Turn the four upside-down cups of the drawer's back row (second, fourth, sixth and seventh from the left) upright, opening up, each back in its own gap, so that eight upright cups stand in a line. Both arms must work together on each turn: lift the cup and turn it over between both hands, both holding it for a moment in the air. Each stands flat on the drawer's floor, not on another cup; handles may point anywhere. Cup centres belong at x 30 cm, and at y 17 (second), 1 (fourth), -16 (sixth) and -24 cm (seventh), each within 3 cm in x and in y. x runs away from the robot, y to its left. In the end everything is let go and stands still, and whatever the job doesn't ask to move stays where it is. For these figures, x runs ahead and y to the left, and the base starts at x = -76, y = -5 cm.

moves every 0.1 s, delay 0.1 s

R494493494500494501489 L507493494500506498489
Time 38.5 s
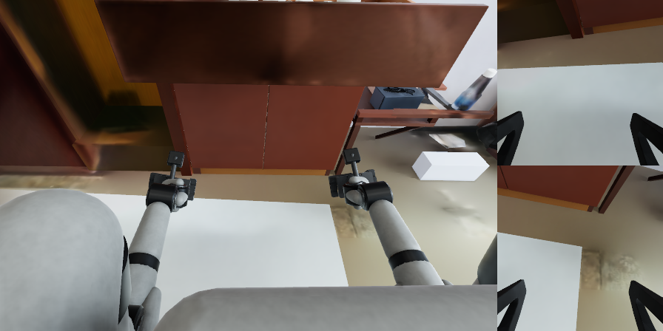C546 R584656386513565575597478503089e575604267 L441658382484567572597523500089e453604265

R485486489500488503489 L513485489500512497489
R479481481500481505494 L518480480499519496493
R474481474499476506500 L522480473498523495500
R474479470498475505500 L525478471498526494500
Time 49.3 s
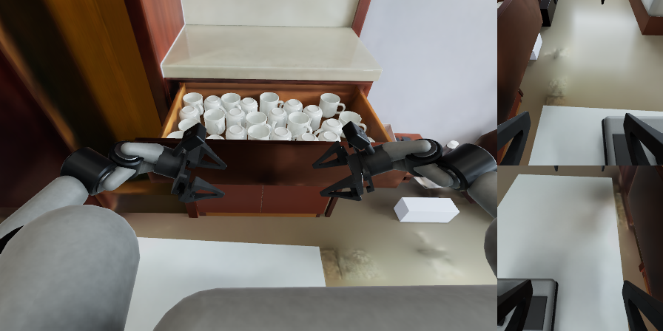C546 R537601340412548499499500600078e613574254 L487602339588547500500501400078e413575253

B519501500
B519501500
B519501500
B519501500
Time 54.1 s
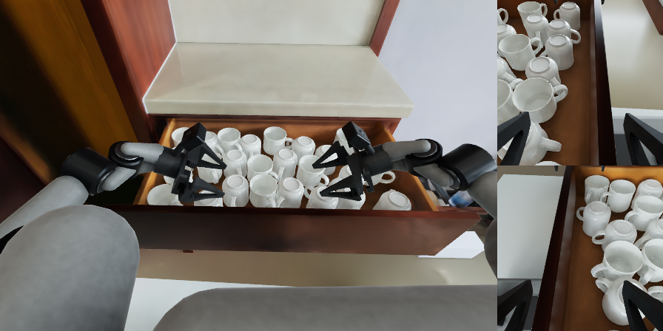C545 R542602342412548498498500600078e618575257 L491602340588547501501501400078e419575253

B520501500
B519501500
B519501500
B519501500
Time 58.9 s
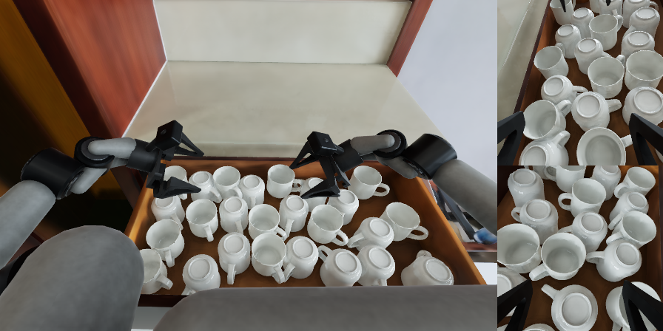C546 R528608348424564493477483596078e612576272 L476598347583554516503524403087e415576249

R476501507512487489500e488495525 L472497496512501507500
R477501508512487489500 L472498496512501507500
R477502509512488490500 L472497497512501507500
R476503507511488490500 L471496498513501507500
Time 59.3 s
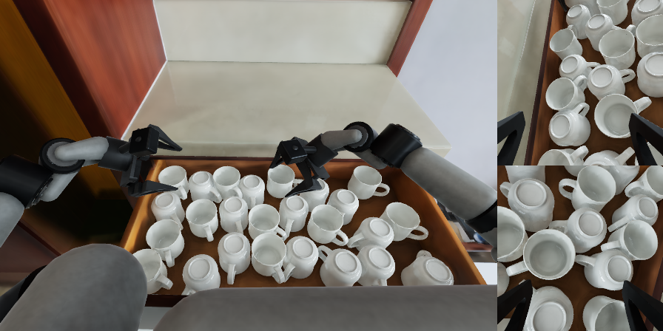C546 R519610350436577493457472586078e606575281 L464596346576559527500542409087e416577243

R476504507511488489500 L471495498513500507500
R475503508512487489500 L471495498513500507500
R475502508512487489500 L471496498512500507500
R476503508511487489500 L470496499512500507500
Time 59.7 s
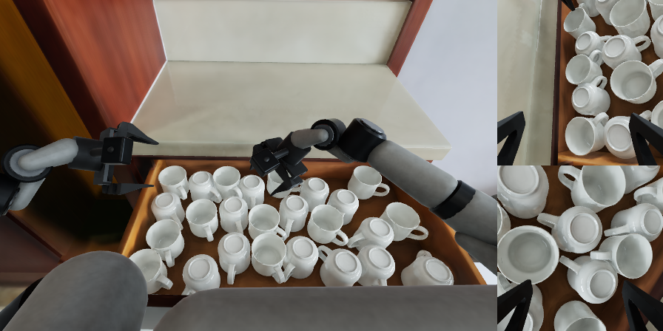C546 R509613353450586497439467572078e599575289 L452593347570559540495559420087e419580239

R475503508511487489500e480487525 L471495499513500507500
R475504509511488489500e479485525 L471494500513500507500
R475501511512488489500 L473494500512500506500
R474501512512488490500 L475493501512500505500
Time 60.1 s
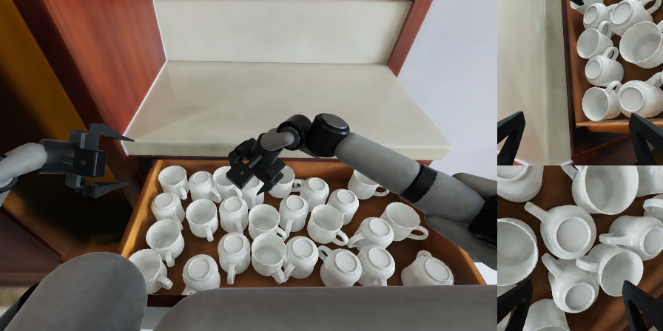C546 R499617355465593502422469555078e590572298 L439591346564559550489572431087e421582237

R473503509511487489500 L480493501511500505500
R474505508511487489500 L483492502509499504500
R474504509511487489500e471483519 L486493501507500503500
R474504510511488488500e469481519 L488495501506500503500
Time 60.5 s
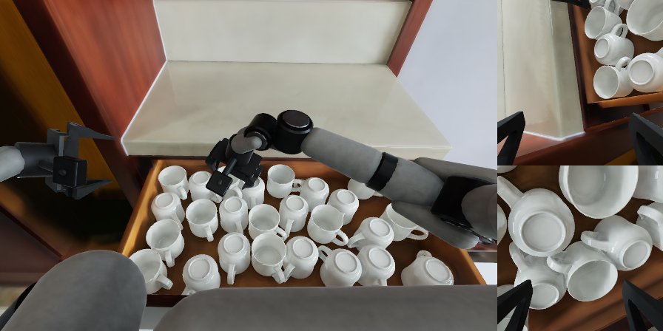C546 R489620359478597513410475536078e579569306 L431589346560555558484579441087e422583237

R473502513512488489500 L494496501504500502500
R472500512511488490500 L498497500
R482500505506492494500 L500498500
R484500505506493495500
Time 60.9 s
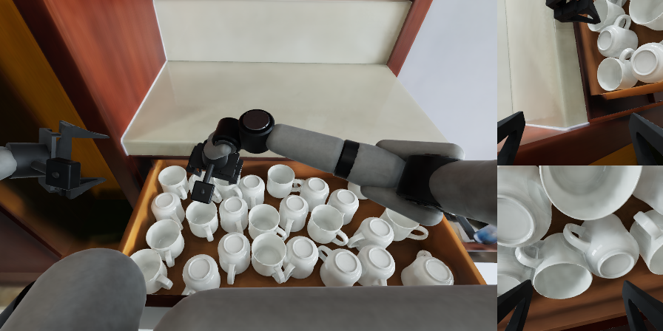C546 R479622363490597524403485518078e567564311 L429588347558554560483581444087e422583238

R486502508507493494500
R484504505506493494500
R486499502504494496500e484489505
R490499503503495497500e487488504
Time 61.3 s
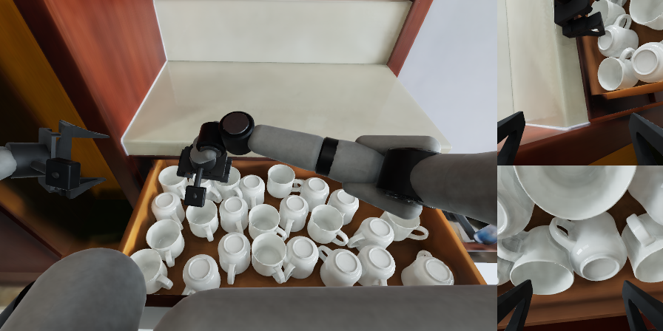C546 R474624365495595531401492508078e560563313 L429588347558554560483581444087e422583238

R493500505503496497500
R492501503503497497500
R491500502503496497500
R492500503503496497500
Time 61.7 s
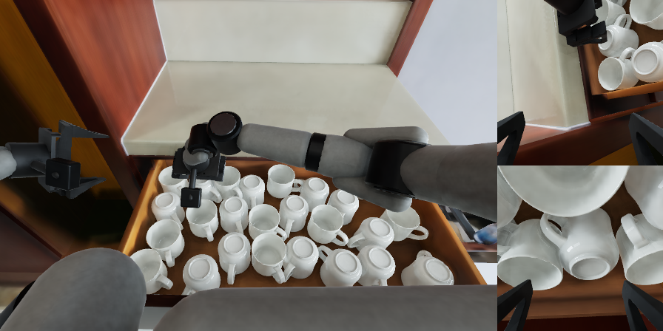C546 R471625366497594534400496503078e555560314 L429588347558554561483581444087e422583238

R493500504503496497500
R494500502502497498500
R496499500
hold
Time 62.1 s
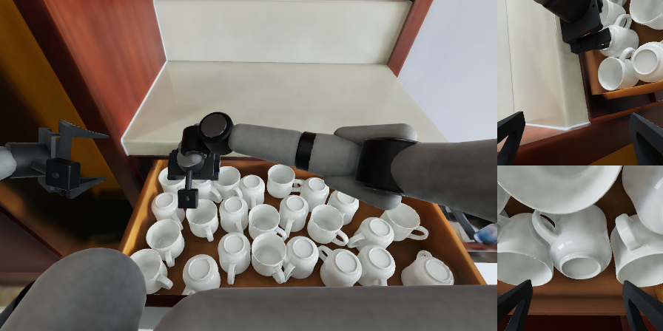C546 R469625367499593537400499499078e551559314 L429588347558554561483581444087e422583238

hold
hold
R500507502503500500495
R499515502506500499495
R499522502507501500500
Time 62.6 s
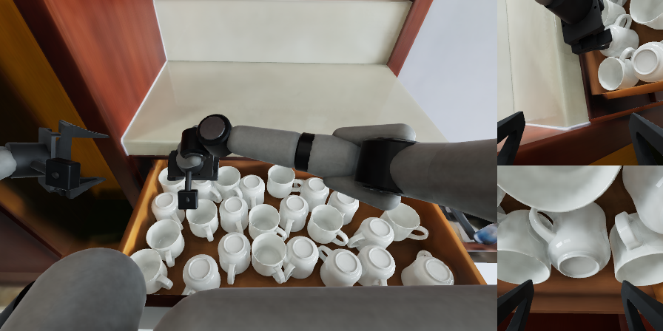C546 R469627368499591541400500498074e551560314 L429588347558554561483581444087e422583238

R498523501507500501500
R499518501505500500500
R500511504503501500500
R498507507503501501500
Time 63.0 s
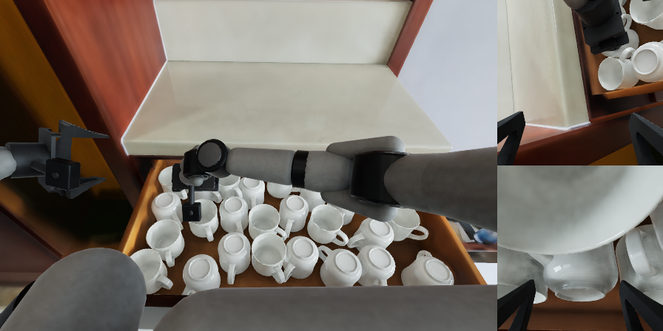C546 R469635369500587549400501498073e550563312 L429588347558554561483581444087e422583238

R499504505
R500503504
R501501506
R501500508
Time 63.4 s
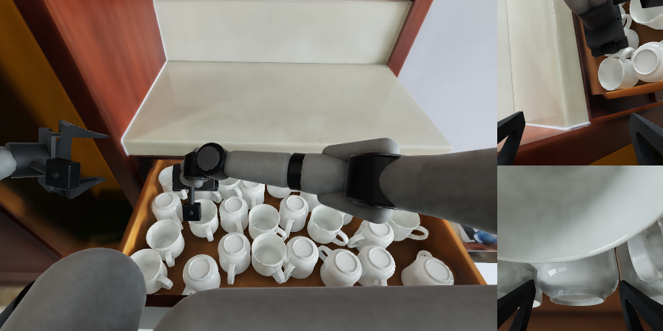C546 R468636371499586551400500498073e548564312 L429588347558554561483581444087e422583238

R501499506
R501499506
R501500508
R501499509
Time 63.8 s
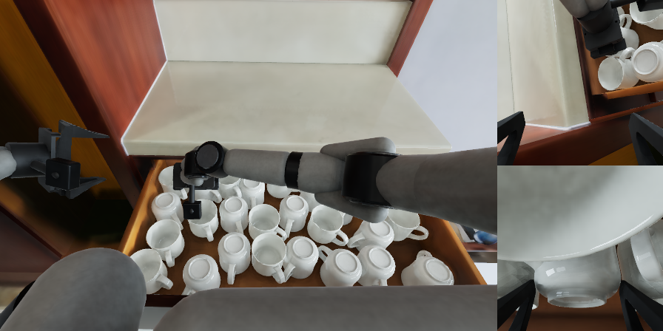C546 R468637373499586550400500498073e547563312 L429588347558554561483581444087e422583238

R501499505
R500499502
R500499502
R500498502
